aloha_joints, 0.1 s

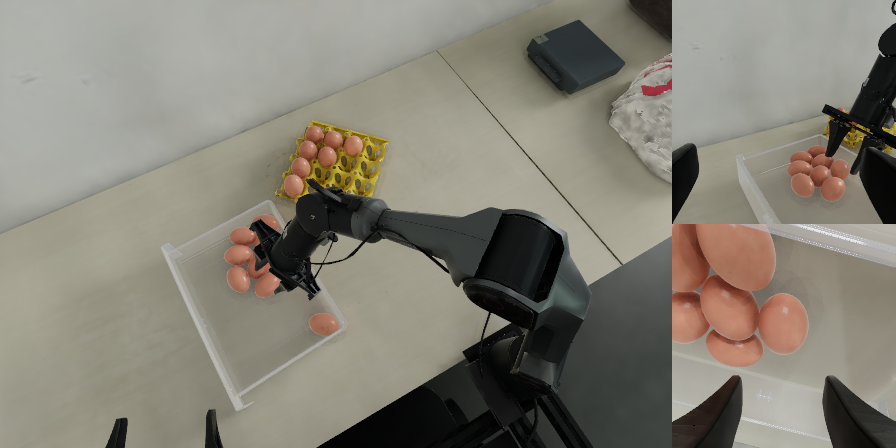R joints 33 114 -78 37 45 81, 328 21 98, 3 53 -85, -95 -24 -18, 48. L joints 9 0 0 99 -32 -94, 167 205 247, 92 -39 -1, -39 -91 -11, 99. Camera 117 -13 755, 35 -17 -92, -46 -89 -1
[0.162, -0.006, -0.004, 1.734, -0.565, -1.647, 1.00, 0.572, 1.997, -1.369, 0.653, 0.781, 1.421, 0.49]

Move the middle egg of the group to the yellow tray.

[0.162, -0.006, -0.004, 1.734, -0.565, -1.647, 1.00, 0.624, 2.090, -1.395, 0.604, 0.709, 1.453, 0.48]
